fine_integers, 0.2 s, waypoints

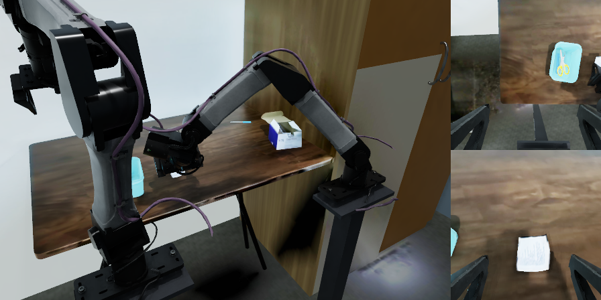R 330 85 51, 78 -12 -61, -12 -99 4, 80. L 272 352 308, 44 0 -90, -1 -100 0, 89. Camera -462 357 549, 76 -43 -48, -49 -87 0
33008,8485,5097,27407,-1441,13397,7976,27187,35249,30814,30576,-229,7147,8924

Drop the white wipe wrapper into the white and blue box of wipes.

33398,7369,5322,27059,-1939,13786,7994,27189,35244,30827,30575,-229,7154,8932
